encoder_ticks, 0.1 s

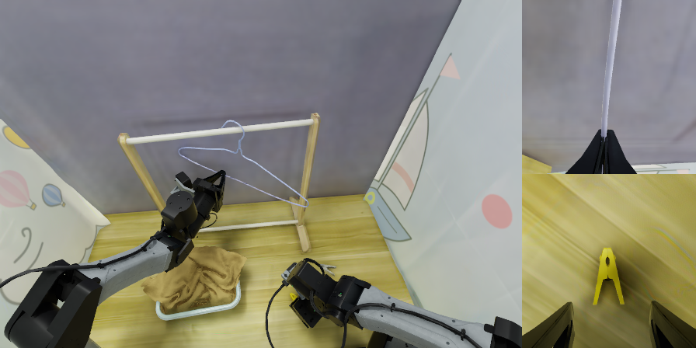R joints 49 63 30 -39 4 10, 147 -155 51, 25 20 -95, 62 -78 0, 56. L joints -32 99 54 44 -6 -87, 446 47 252, 90 -44 -2, -1 -6 100, 3. Camera -46 -44 839, 64 -3 -77, -8 -100 -3
2610,2762,2388,1607,2088,2163,56,1680,3176,2659,2554,1979,1060,3

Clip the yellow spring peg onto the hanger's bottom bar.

2610,2762,2387,1608,2088,2163,56,1685,3143,2634,2557,1989,1056,0
